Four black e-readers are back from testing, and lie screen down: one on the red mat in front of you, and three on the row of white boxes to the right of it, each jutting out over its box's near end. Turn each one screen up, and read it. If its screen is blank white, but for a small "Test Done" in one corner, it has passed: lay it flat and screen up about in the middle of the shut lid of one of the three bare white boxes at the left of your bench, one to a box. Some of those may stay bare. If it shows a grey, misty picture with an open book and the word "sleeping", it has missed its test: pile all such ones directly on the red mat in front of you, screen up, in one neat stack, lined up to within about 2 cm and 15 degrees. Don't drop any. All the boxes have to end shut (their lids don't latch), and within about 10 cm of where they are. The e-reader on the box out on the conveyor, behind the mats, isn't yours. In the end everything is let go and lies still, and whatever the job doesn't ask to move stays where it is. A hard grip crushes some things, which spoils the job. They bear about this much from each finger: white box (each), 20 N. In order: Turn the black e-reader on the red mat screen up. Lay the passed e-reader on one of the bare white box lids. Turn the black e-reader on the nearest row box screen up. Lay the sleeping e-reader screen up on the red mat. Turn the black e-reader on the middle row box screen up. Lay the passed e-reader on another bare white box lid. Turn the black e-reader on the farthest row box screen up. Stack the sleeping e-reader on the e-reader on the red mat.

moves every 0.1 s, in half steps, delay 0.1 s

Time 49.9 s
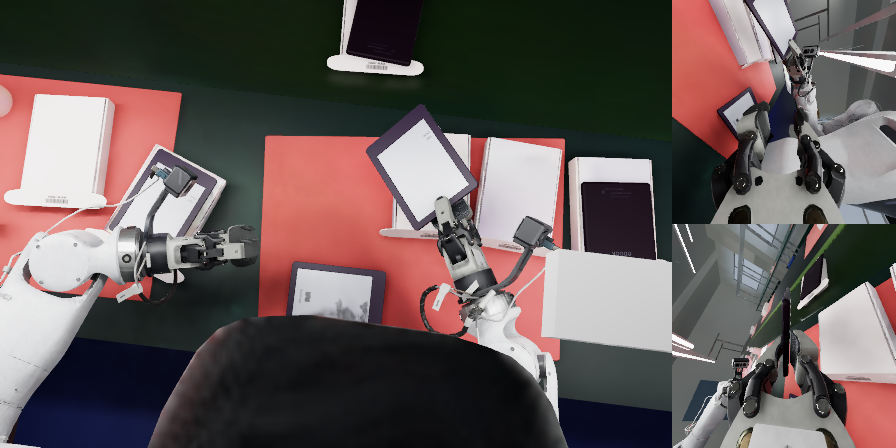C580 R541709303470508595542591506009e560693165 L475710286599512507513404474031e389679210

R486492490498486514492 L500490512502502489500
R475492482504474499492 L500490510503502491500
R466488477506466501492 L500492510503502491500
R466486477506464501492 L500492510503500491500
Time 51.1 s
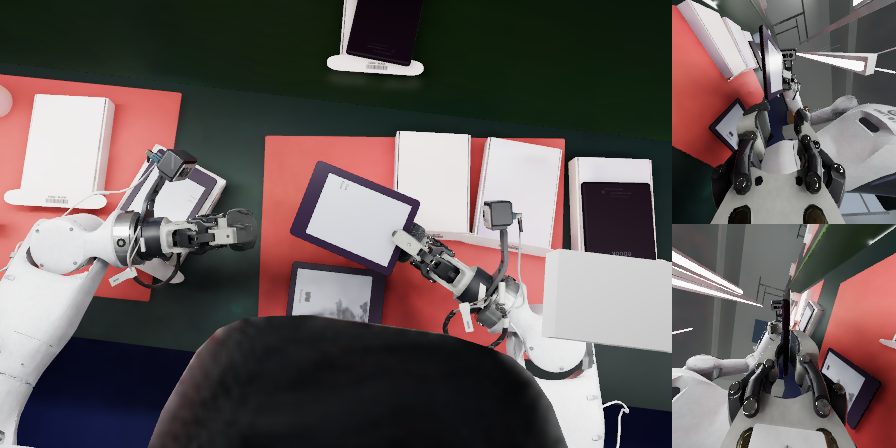C580 R522704289419497559513596524009e576695175 L475705290600497505498405470031e391682215

R487492494502486502492 L500502502
R489494496502490502492
R487494492502488502492 L498498502
R487494492500488500492 L498498502500500498500
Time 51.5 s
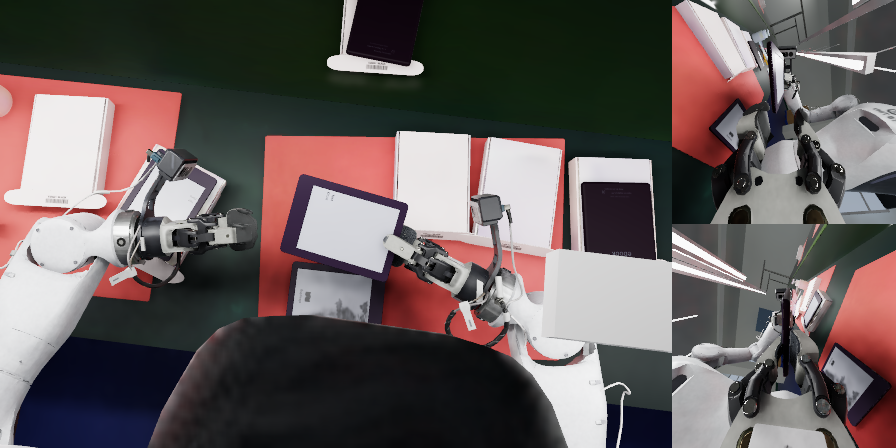C580 R519703287412494547508596527009e579696180 L474705290600496504497405470031e390681217

R489494494500490500492
R489494494502490502492 Le493494509
R489494494502490502492 Le491494510
R489494496502490502492 L500500500
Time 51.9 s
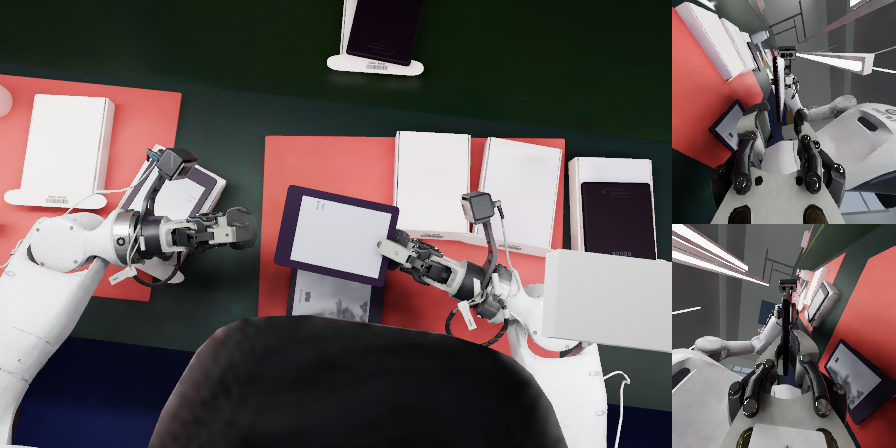C580 R517702285409493541506596528009e580697182 L474705291600495505497405470031e390681217

R492496499500494500492
R496496501
hold
hold
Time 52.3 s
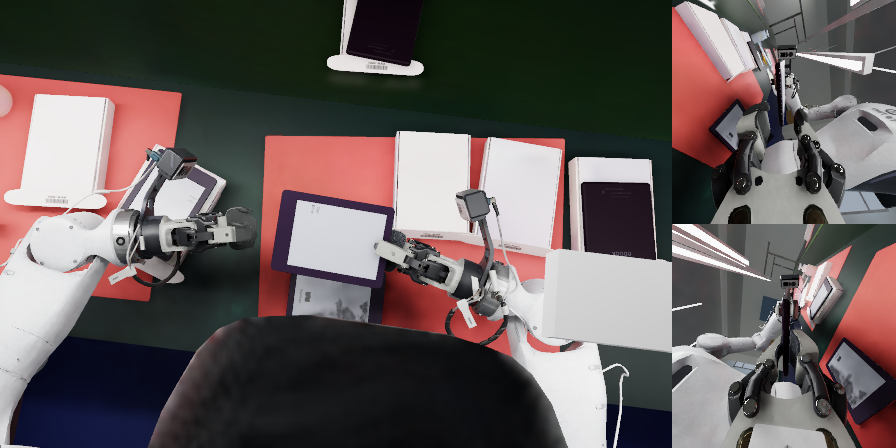C580 R515702284408493538504596528009e581697184 L474705291600495504497405470031e389680218

hold
hold
hold
hold
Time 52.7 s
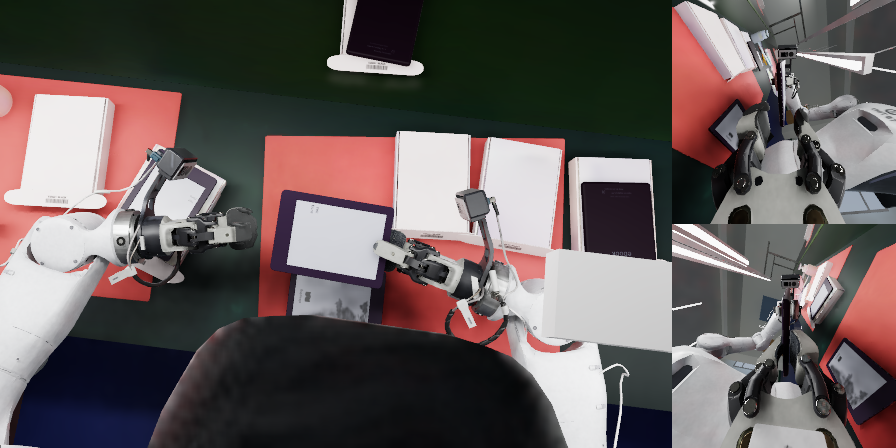C580 R515702284408493538504596528009e581697184 L474705291600495504497405470031e389680218

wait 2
L510500500
L520502499
L532500499
L536498498
L534494498
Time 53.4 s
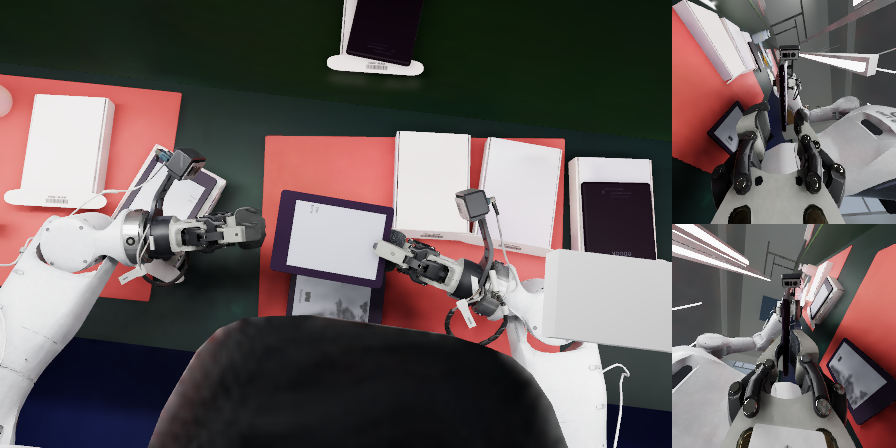C580 R515702284408493538504596528009e581697184 L478705291600496505497405470031e391681218

L520496499
L516496499
L516498499
L518496499
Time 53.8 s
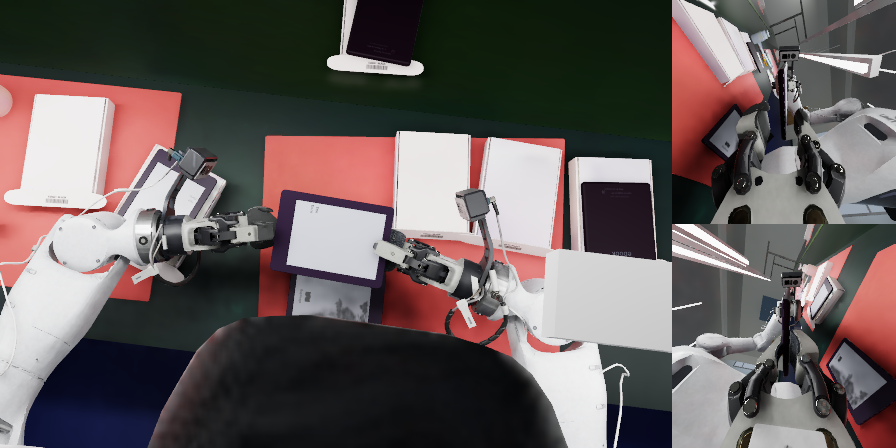C580 R515702284408493538504596528009e581697184 L482705291600495505497405470031e392683218

L516496499
L516496499
L516496499
L516496499
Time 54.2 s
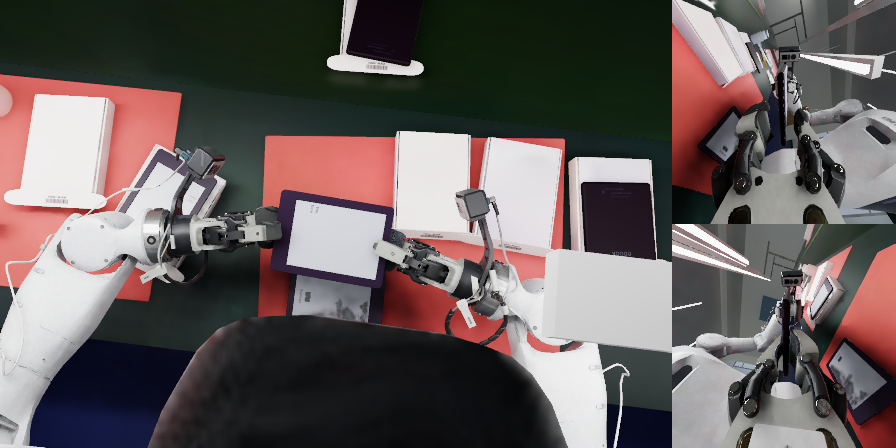C580 R515702284408493538504596528009e581697184 L485705291600495505497405470031e394684219

L510498498500500498469
L504498499500500498469
L502498500500500498481
L502498500500500500492
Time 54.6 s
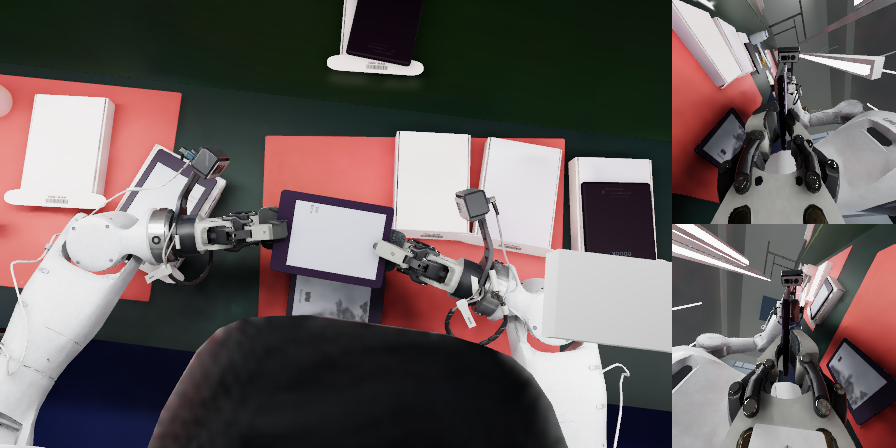C580 R515702284408493538504596528009e581697184 L486705291600495505496405470009e394684219

L502498500500500500492
L502498500500500500492
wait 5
R502502500500500500526
R502502500500500500526
R508502497500500500520
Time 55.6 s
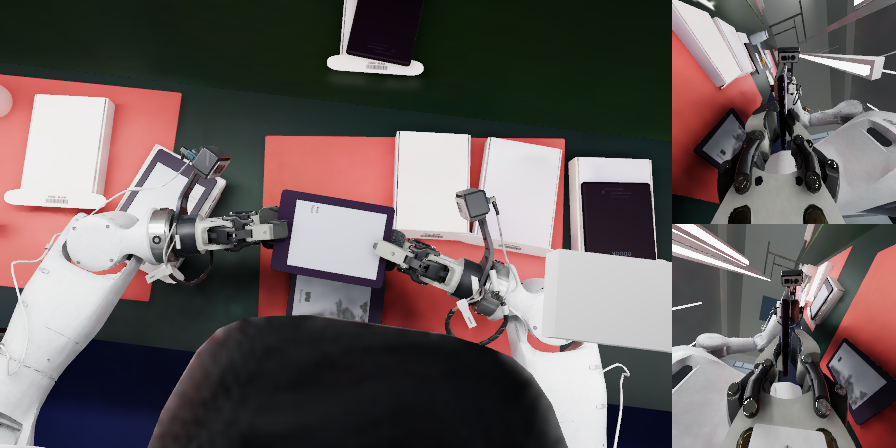C580 R515701284408493538504596529021e581697184 L487704291600495505496405470009e394684219

R515502493500500500505
R540506485 L478504502500496500492
R561508476 L458506501
R552510481 L460506503500496502492
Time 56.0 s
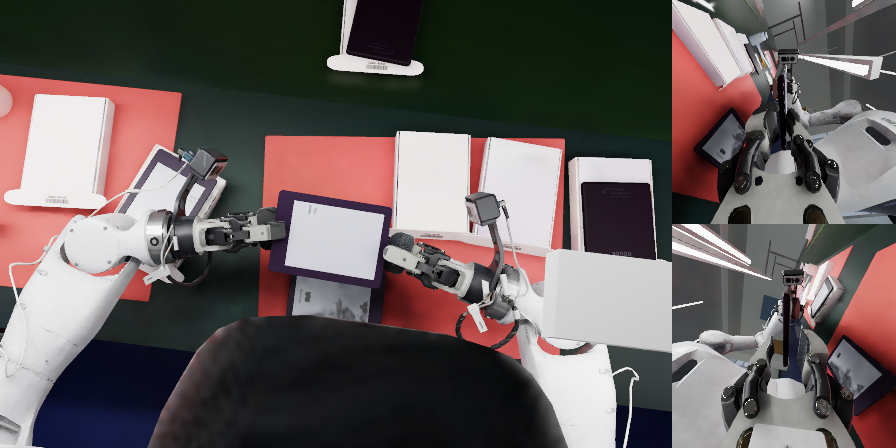C580 R520701282407492537504596529034e583696182 L484704291600494506496405470009e394684218

R545512489495508497500 L451508512497484505492
R547512492493512497500 L436510519495472505492
R539510493493510497500 L445510513497478505492
R547514492491514495500 L455508510497480505492
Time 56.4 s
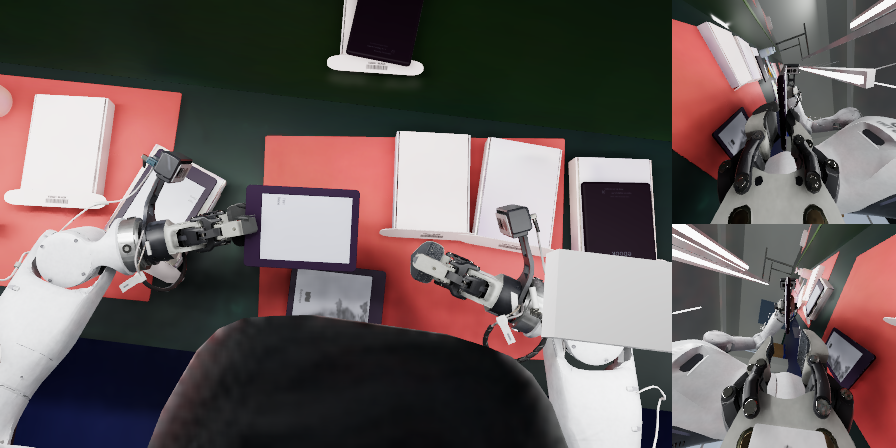C580 R530703280409495542507596526034e586692177 L474706293598497518502404472009e389680212

R563516490489518496500 L452506516497476505492
R571518488489520494500 L450508514495476505492
R569518489487520494500 L450508514495476505492
R571516488487520496500 L448508517495476505492
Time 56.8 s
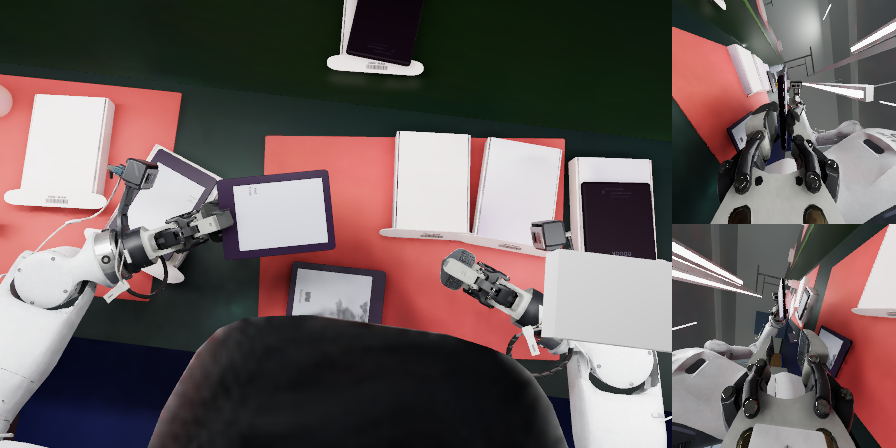C580 R542706279415501553513597518034e588688170 L465707296594500534509403476009e387677205

R567516487489518496500 L452508514495478505492
R567516487487520496500 L452506514495476505492e504492461
R571518488488522498500 L448506517494472503492e509492458
R561516490489518498500 L454504516496476501492
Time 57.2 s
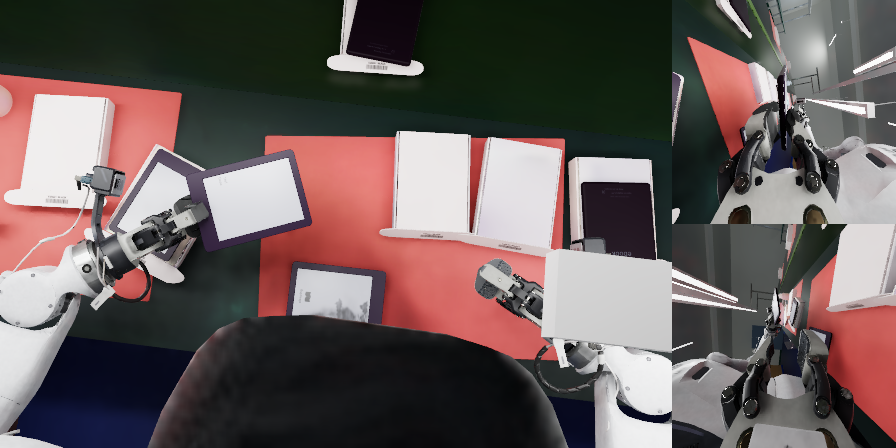C580 R555709277423508564517598508034e588684164 L455709300586504550515403482009e386674198

R563516490488518500500 L452508514496476503492
R569516489486520500500 L446508517494472503492
R559516490490518500500 L456506513494478501492
R559514488490518500500 L454504514494476501492
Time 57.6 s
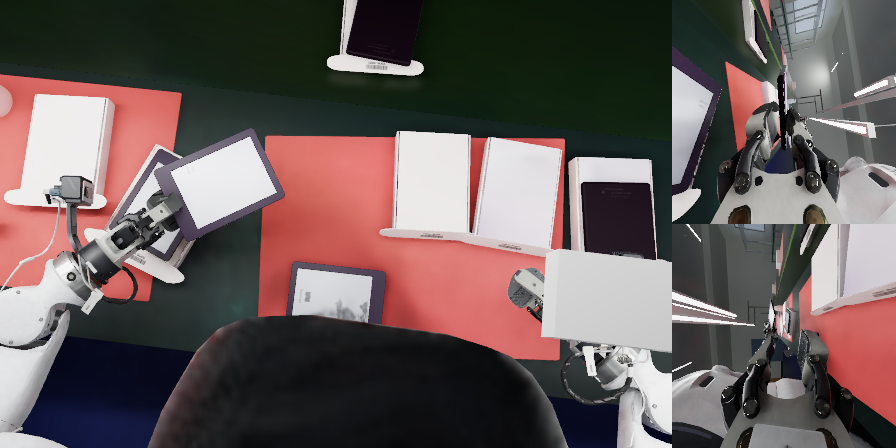C580 R568712275432514572518598498034e588681159 L446711303576508565519402489009e388673191

R569516489486520500500 L444504519494470501492
R555514491490516500500 L456504513496478503492
R555514491490516502500 L456506513496478501492
R565516487488520502500 L442506520494470501492
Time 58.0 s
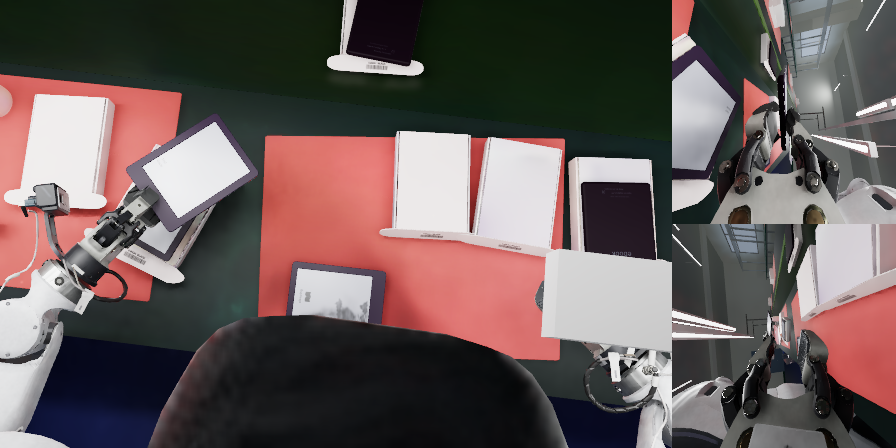C580 R579714274440519578517598489034e587679156 L436712306563511577521402497009e390672186

R553512489492514501500 L458504513494478501492
R551512489490514502500 L456502513496478501492
R563514490488518502500 L440506520494470499492e527512479
R547510492492514501500 L458504513496478499492e524510486
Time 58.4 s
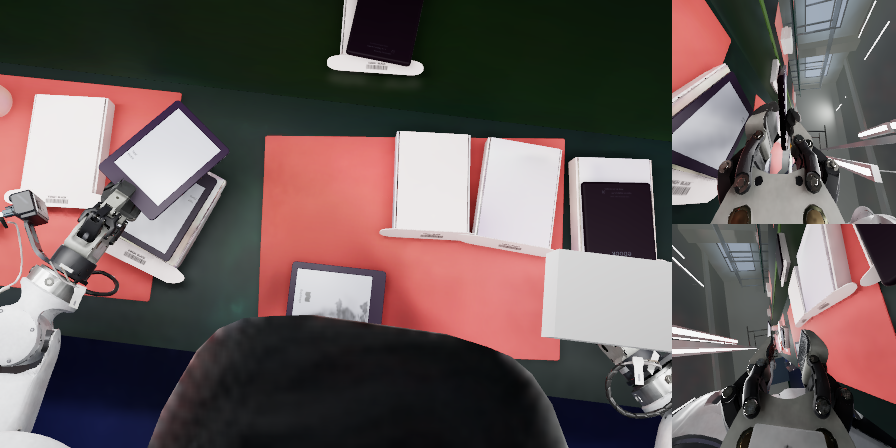C580 R590717272449524583514597480034e587678155 L426714309548515586521402505009e393672183

R545510490492514503500 L460500515498478498492
R557514490490518504500 L442504520494470499492
R569518489488520504500 L431506522492464499492
R565518487488520504500 L431504524494464499492
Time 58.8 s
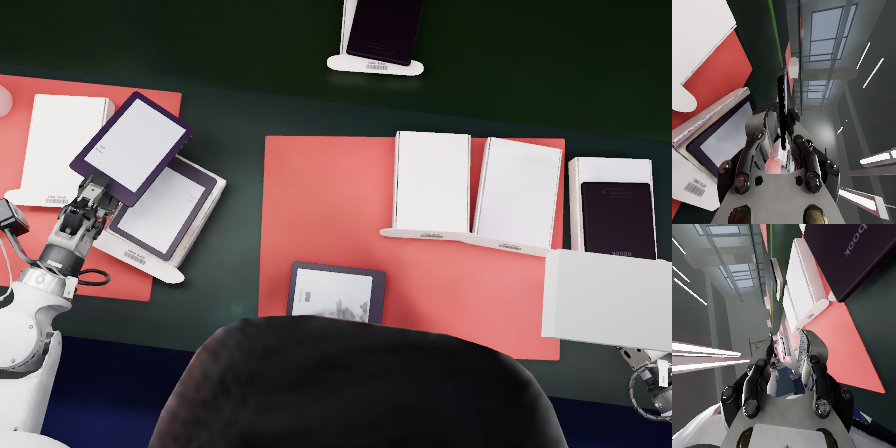C580 R601719271458528586509596473034e587677154 L415716312530520593518403515009e398674180

R561518488490518504500 L433504523495464497492
R555520489490516504500 L433502525495464497492
R541526493492512503500 L439502524495468497492
R528524497496508501500 L447498521498472498492
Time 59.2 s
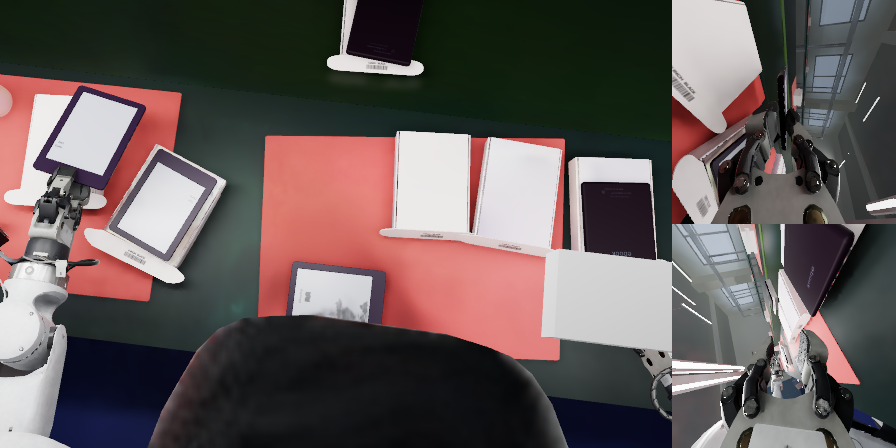C580 R612723269467534588503594465034e587677155 L402718316505525597511404524009e402678180

R520522499498506500500 L456498517498478500492e526524512
R510514498 L475498510498488500492
R508512499 L477496510500490500492
R508512499498502500500 L475498510498488500492
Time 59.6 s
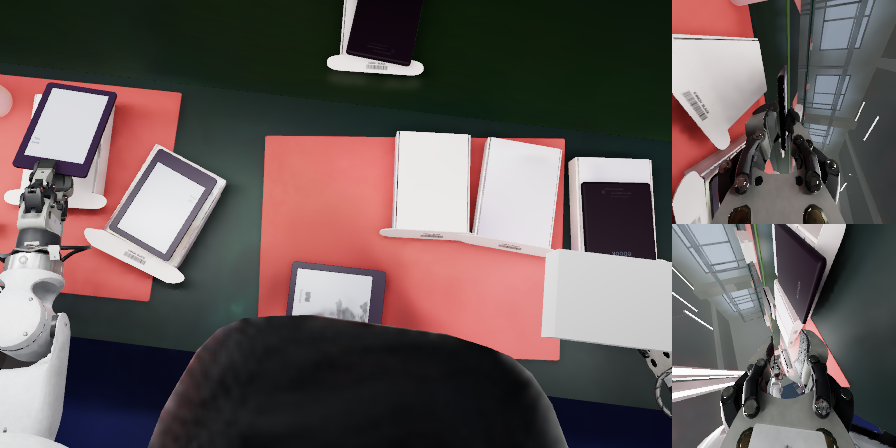C580 R615726268470534589501593464034e587678156 L395718319494527596508404527009e406681182

R508512499 L475498510498488500492
R506510499498502500500 L481498509500490500492
R506508499 L485498507500492502492
R506508499498502500500 L485500507498494502492
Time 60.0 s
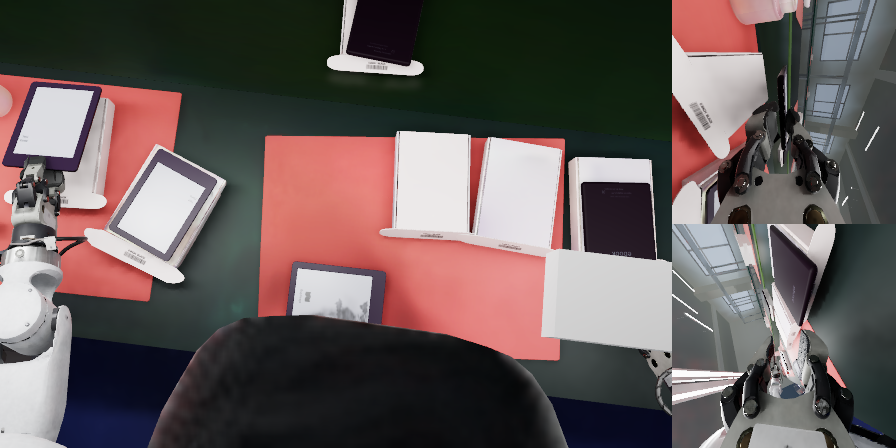C580 R617728268471535589500593463034e588679156 L391719320485528595505405529009e408683184

R506508499 L487500506498494500492
R504508499 L487498506500494500492
R504508497500502500500 L487498506500494500492
R502504498 L488498504
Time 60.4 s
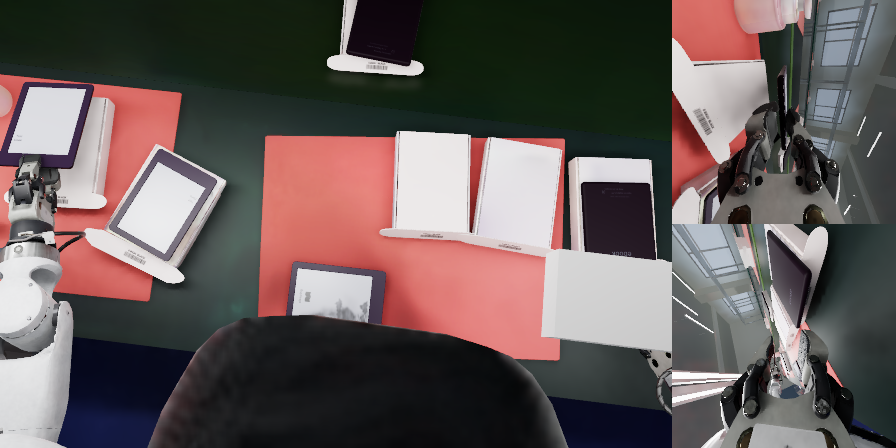C580 R618729268472536589500593463034e588679157 L389719321482530594504405531009e408684185

L494496503
L496498501
L496498503
L496498503
L496498503
L498498500
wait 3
R500506502 L500512500
R501512504502500500500 L500526502
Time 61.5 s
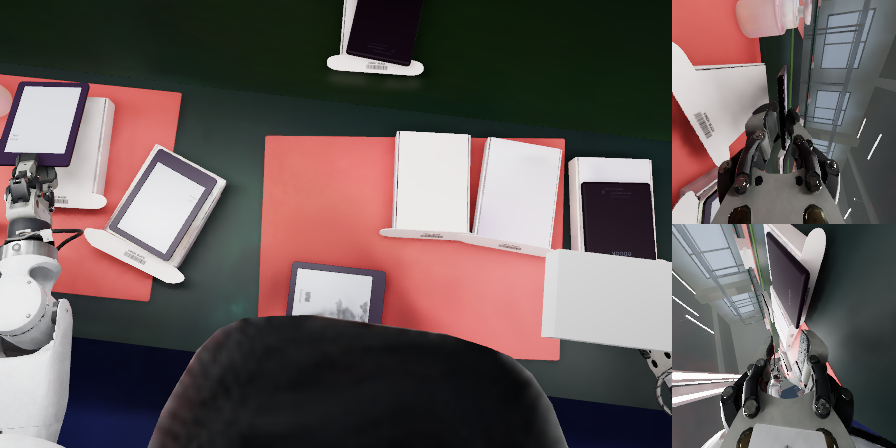C580 R618730268472536589499593463034e587680157 L388719321480529593504405531009e409685185

R501516508506500501500 L504550501
R499516508508500501500 L505562503
R500520510508500501500 L504548501
R498522511508500501500 L504528501
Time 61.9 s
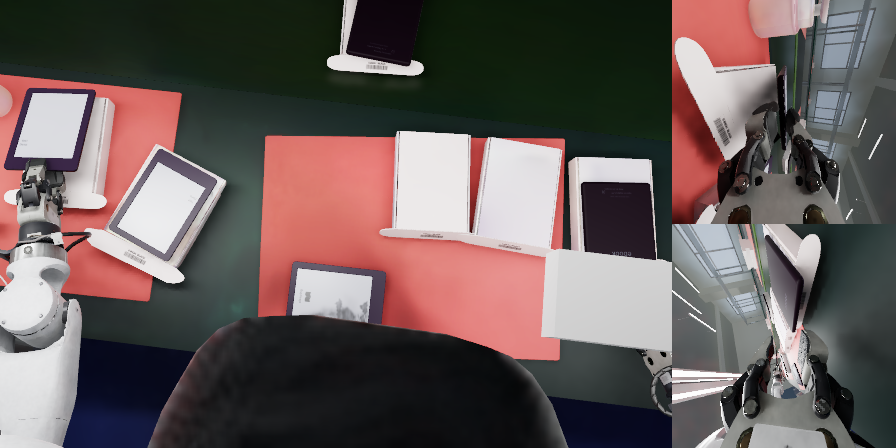C580 R618733269472532591500594467034e587682160 L387728322480529593504405531009e410686187

R498522514508500501500 L504510501498502500514
R499520516506500501500 L504506499496502499507
R501518520506500501500 L503510495488502500510
R499516520 L501518492482500501500
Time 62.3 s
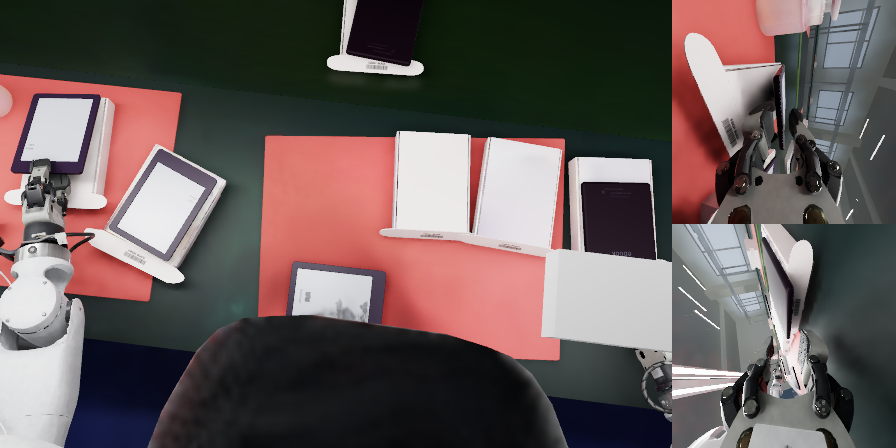C580 R618737272473527592500596472034e587685164 L388730322481532593504406533017e409686188

R500510524504498501500 L501522492480500501507
R500504526 L501526492478500502505
R501502528 L501524492480500501505
R501502528 L503518495484502501500
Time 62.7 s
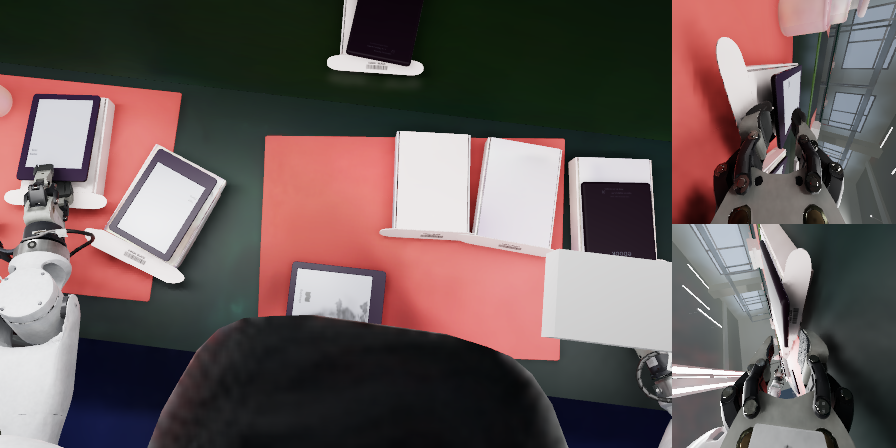C580 R618739276472525593499597474034e588688169 L387735320480545587505412547025e408686189

R501502528 L504510489492502501500
R501500530 L503502483
R501500518500500500466 L501502471
R501498508500500498466 L500502465
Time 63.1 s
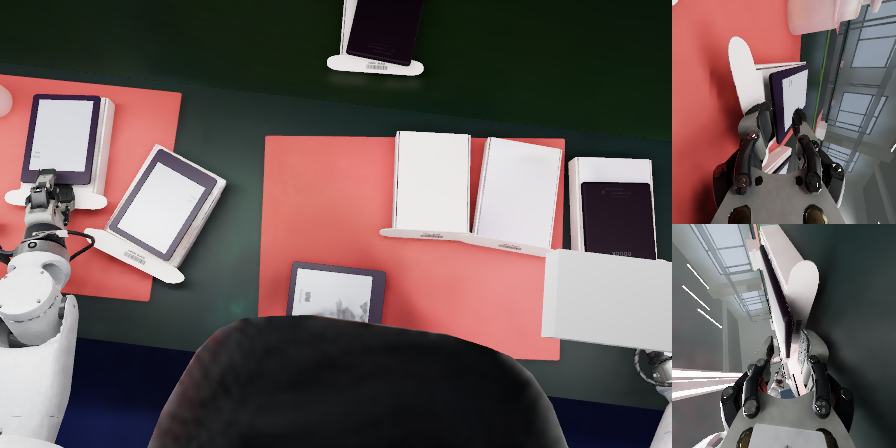C580 R618740281472525593499597474028e588689172 L387736317480549585506414551027e407685187

R500500502500500498479 L500492465e513490467
R500500500500500500488 L501484467e513488467
R500500500500500500488 L499488480
R500500500500500500488 L500486490
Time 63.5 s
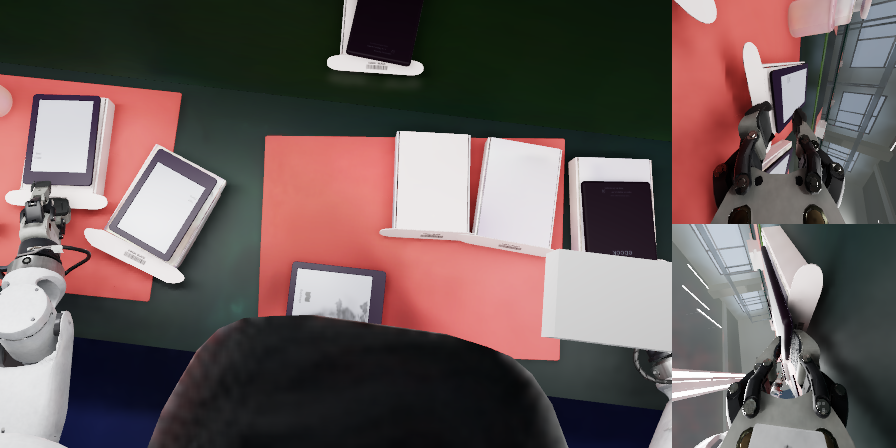C580 R618740282472525593500597474013e588689172 L387734312480549585506414551027e408682182

L503484493
L503480495
L501486496
L501488496
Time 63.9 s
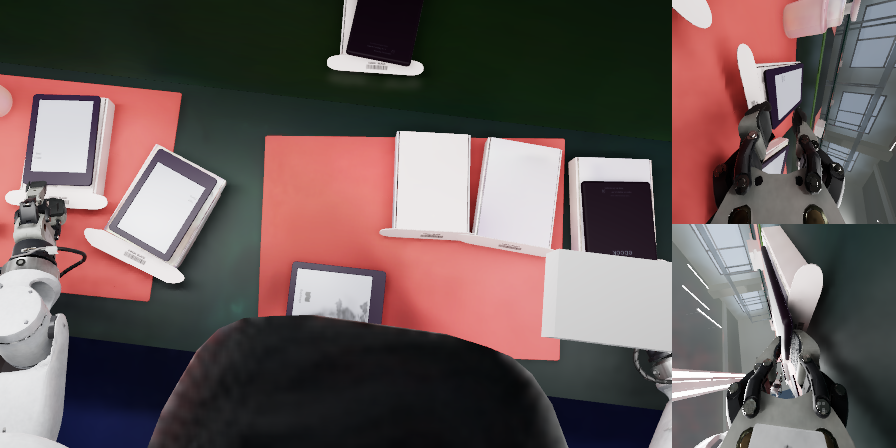C580 R618740282472525593500597474013e588689172 L387730311480549585506414551027e408681181

L501490496
L501492496
L501492496
L501492496
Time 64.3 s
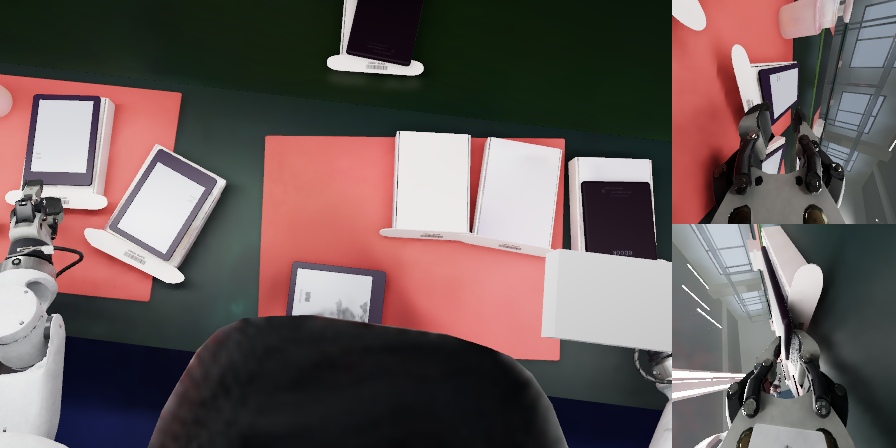C580 R618740282472525593500597474013e588689172 L387727311480549585506414551027e408681180

L499496496
hold
L501504496
L502504498
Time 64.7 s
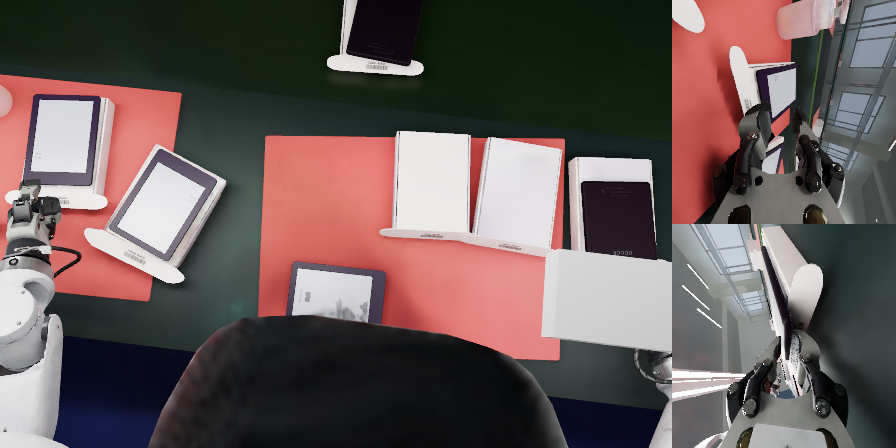C580 R618740282472525593500597474013e588689172 L387726311480549585506414551027e408681180

L502504498
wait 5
R500476500 L501476504
R500450500 L502450510
R480438503503498493490 L514440510504508501500
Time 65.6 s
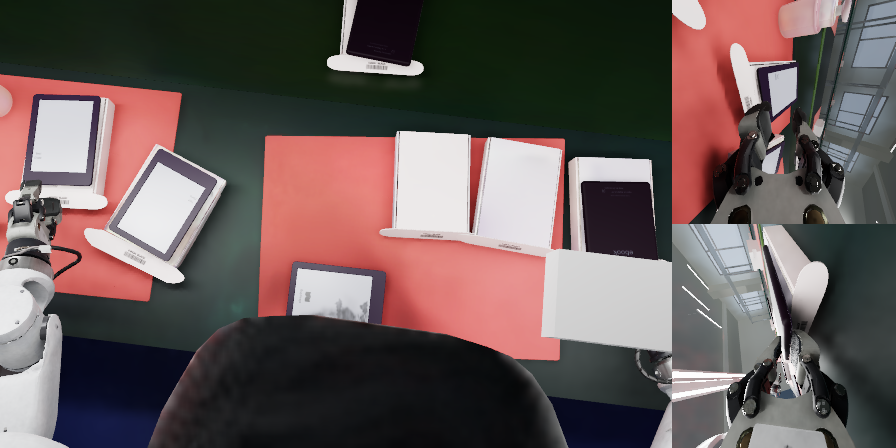C580 R618738282472525593499596474013e588689172 L388726310481550584506415552027e408680179

R463440506506496485490 L529450503509518503500
R450446506508494485492 L534462498507522503500
R445452509509494482492 L536476494507522503500
R437462512509494478492 L537482494509522503500
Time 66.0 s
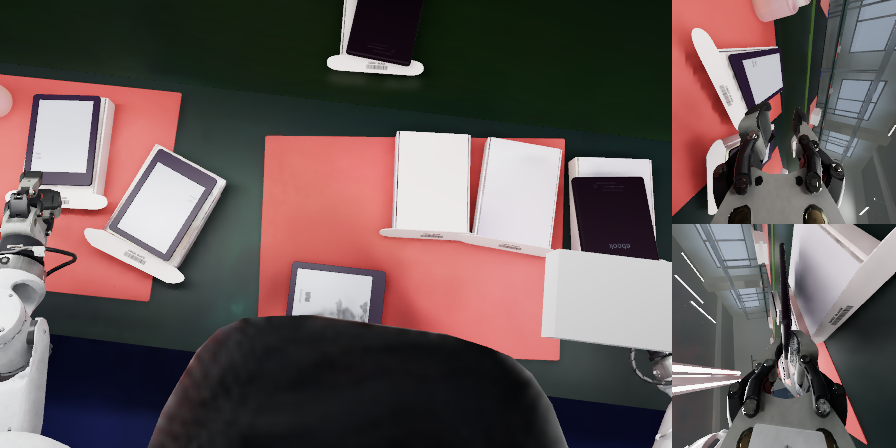C580 R611726283472525593509597477009e585687165 L393715311490546588513413547027e404677177

R429464514511492478492 L537490490507522503500
R455474508508494488492 L523494494502514502500
R455478508506496487492 L523496494504514501500
R443476511507496481492 L533492492506520501500
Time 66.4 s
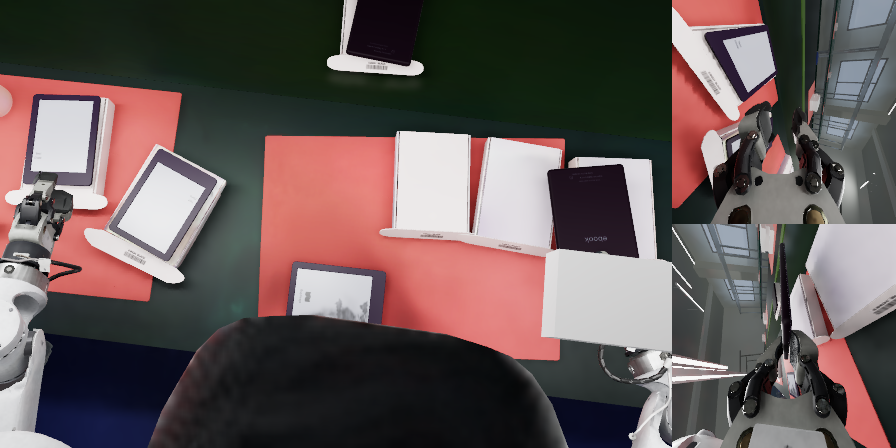C580 R600722285472524593522596482009e580686161 L400713310502542591519411541027e401673175

R423468515511492480492 L537498488506522501500
R453478510508494488492 L521500492504514501500e501496494
R453478510508494487492 L521502492502514502500
R443474511509494480492 L529496493506518499500
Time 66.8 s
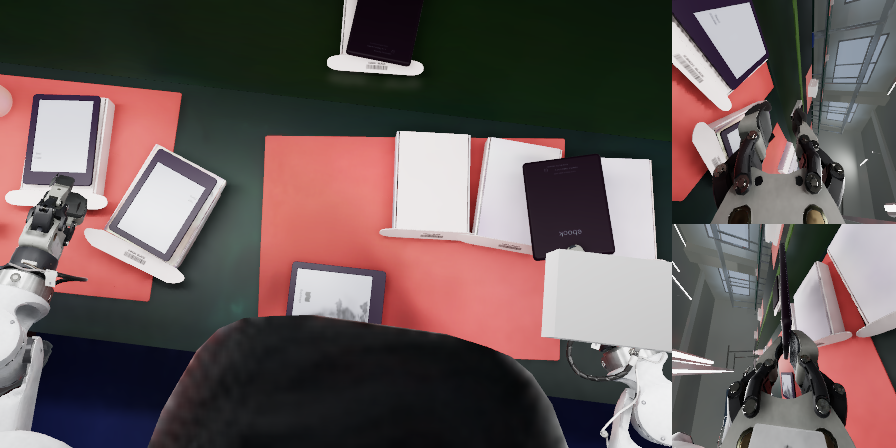C580 R589718286471524593534593487009e576686158 L406712309513539591525410535027e400671174

R425466514511492480492 L533496490506520501500
R455476510508496487492 L519502493504512501500
R480486503518488452492 L529500491506518499505
R498494500530480414492 L546498486508528499505
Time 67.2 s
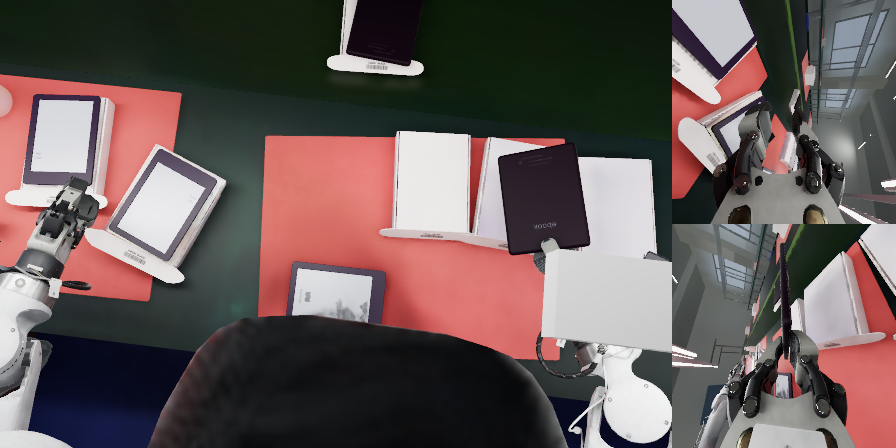C580 R579715288471523593551586495009e573686157 L412711307525534591529408527027e398669174

R496494501532474401492 L552498485508530499500
R496494503532474399492 L552498485508530499500
R496492503534474399492 L552498485510530498500
R494492501534474401492e490504502 L551498488510530498500
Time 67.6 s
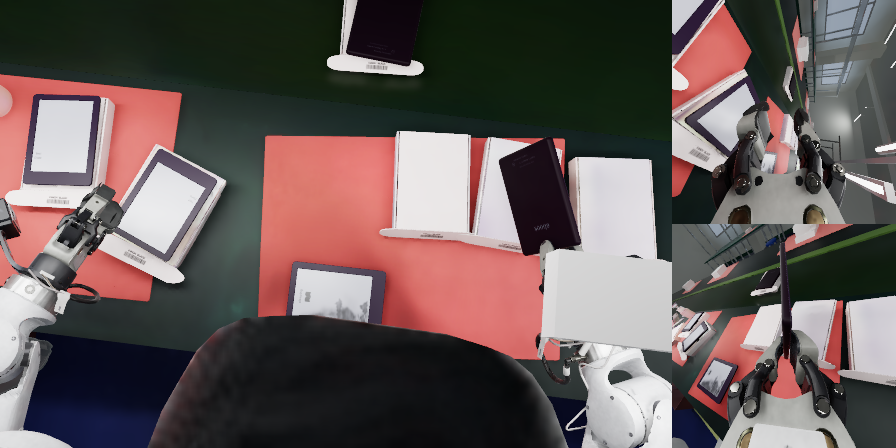C580 R579716288471523593593529522009e574685156 L423710304544528585532406514031e395668176

R496492501536474399492e500498498 L549498488510530498500
R496492503537472394492 L549496488510530496500
R494494501536470389492 L549496488507528495500
R489496498534470389492 L547496490508528497500
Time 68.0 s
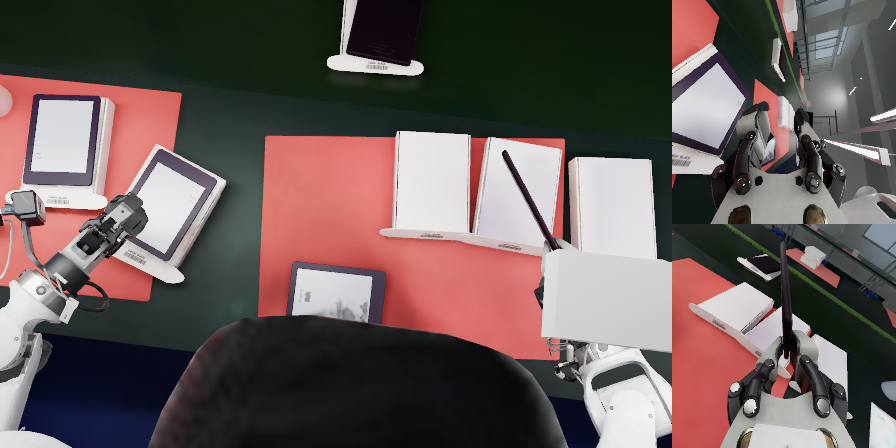C580 R580716288472522593582454535009e576683155 L433709302562521575531405501031e391668180

R489496498533470395492 L547494490510528496500
R489496498532472399492 L545494490509528494500e497518531
R494498499532474399492 L545496490507526495500e497520531
R494500499532474399492 L543494493507524495500
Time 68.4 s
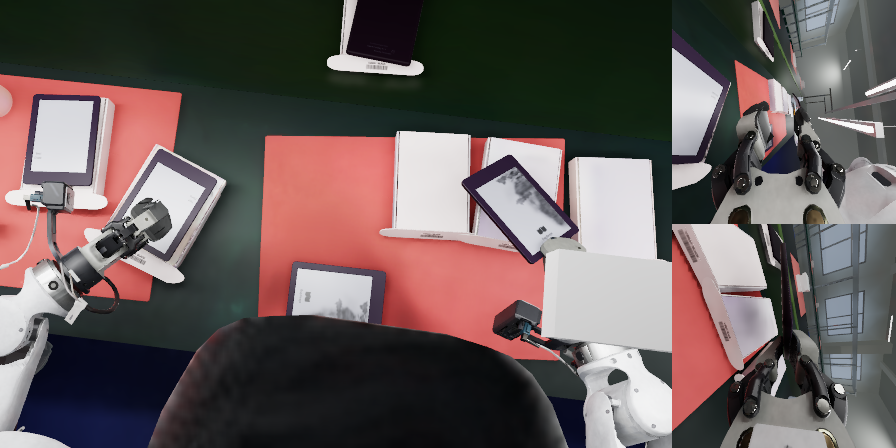C580 R580716288471522593516405527009e586677154 L443708299577515562527404489031e389671186

R473496498523476443492 L543494491507526495500
R453492498510480486492e530486509 L543496491507526495500
R437486498510478500492e531490515 L537496492505522495500
R427482498512474500492 L533496492503520495500
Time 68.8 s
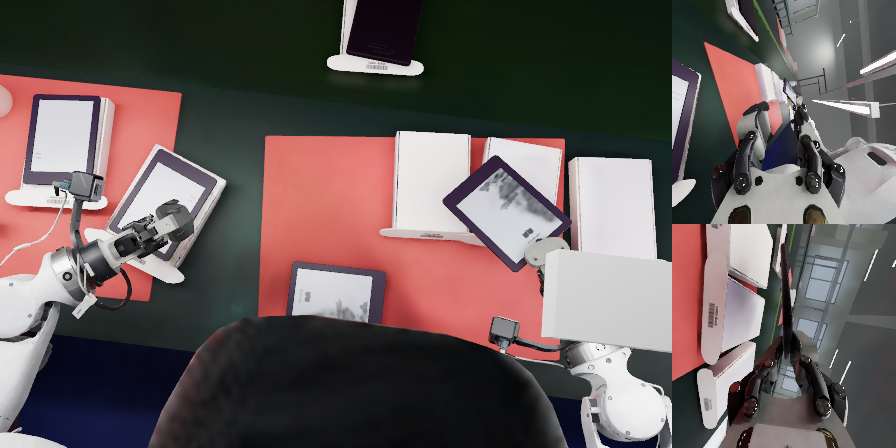C580 R575716288463519591479403512009e592674156 L452707297587509548520404481031e388673193

R437486498510478500492 L526496496503516495500
R439484500510478500492 L526496496505514495500
R431482501512476502492e525502528 L527498493505516495500
R438482502511480502492e527500528 L526498496503514495500
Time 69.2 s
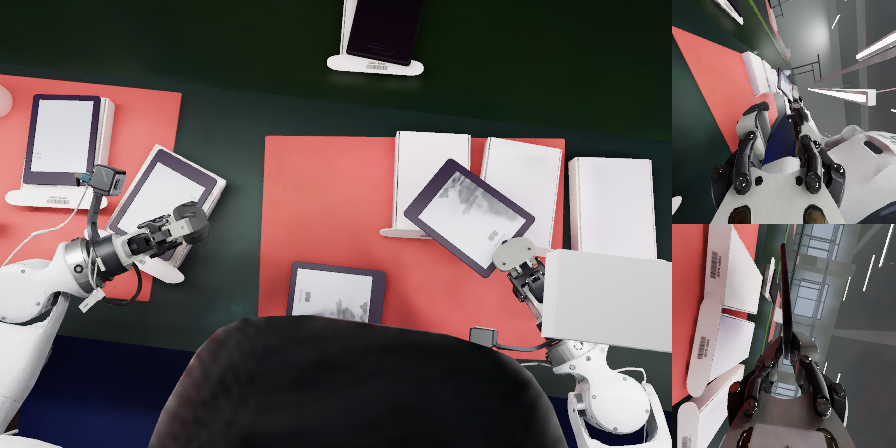C580 R561713287449513585479402502009e596675159 L458706295593505537514404476031e388676199

R437484500511478502492 L524496496504514497500
R431482499512476502492 L527496493503516495500
R437484500511478502492 L524496496503514495500
R437482500511478504492e516512536 L524498496503514495500
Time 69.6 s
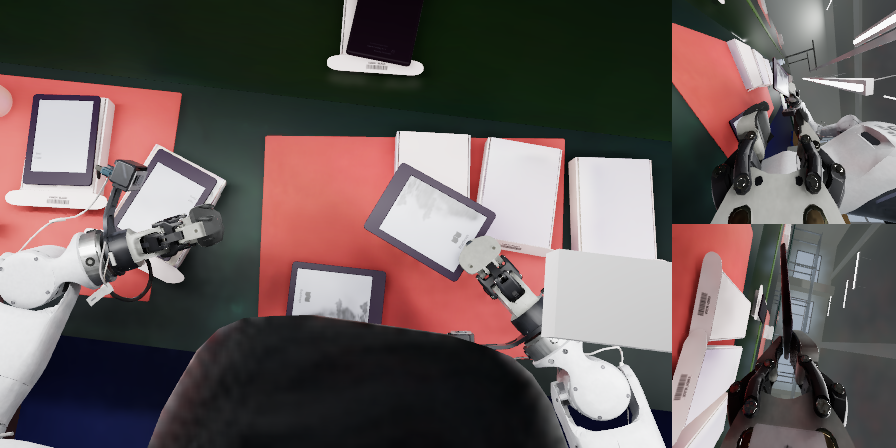C580 R548711287436506577481402492009e599677165 L463706293596501527509404473031e388678204

R431480499513476504492e517514542 L526496496503516495500
R437484500511480502492 L524496496501514496500
R437484500511480504492 L524496498503512495500
R435480501511478506492 L524496496503512495500
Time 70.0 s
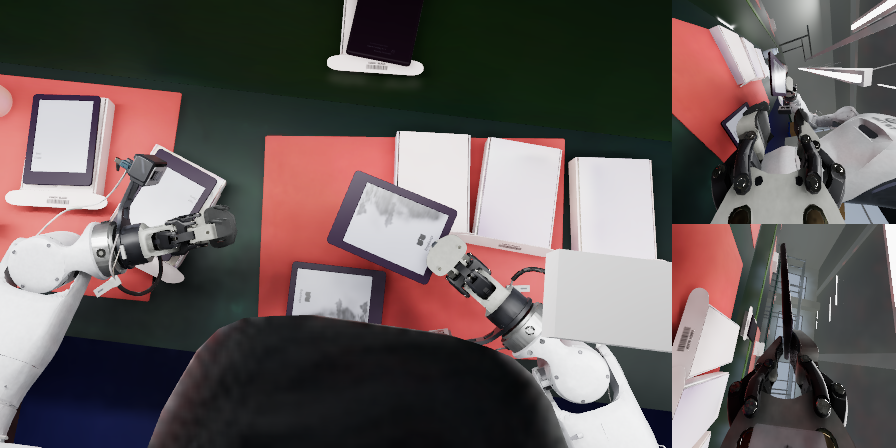C580 R535709286425500566485403482009e601680171 L468705292598498517503404472031e389680209

R440480502509480507492e501520542 L522496496501512496500
R466486504507488503492e509508531 L514498498502508498500
R472490501505490503492 L510498500502506498500
R470488501505490503492 L510498498502506498500
